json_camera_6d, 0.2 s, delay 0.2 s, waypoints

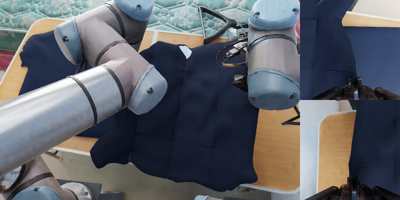R 316 -22 625, 33 42 85, -93 -2 37, 9. L -103 -84 677, -24 34 91, -95 -26 -16, 9. Camera 782, -5 -40 -92
{"right": {"position": [0.316, -0.022, 0.625], "rotation": [-0.173, 0.907, -0.384, -0.928, -0.020, 0.371], "gripper": 0.009}, "left": {"position": [-0.103, -0.084, 0.677], "rotation": [-0.179, 0.905, -0.387, -0.954, -0.256, -0.157], "gripper": 0.009}}

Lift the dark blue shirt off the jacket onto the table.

{"right": {"position": [0.442, 0.005, 0.622], "rotation": [-0.168, 0.910, -0.380, -0.928, -0.016, 0.372], "gripper": 0.000}, "left": {"position": [0.024, -0.058, 0.675], "rotation": [-0.180, 0.905, -0.386, -0.954, -0.256, -0.156], "gripper": 0.000}}
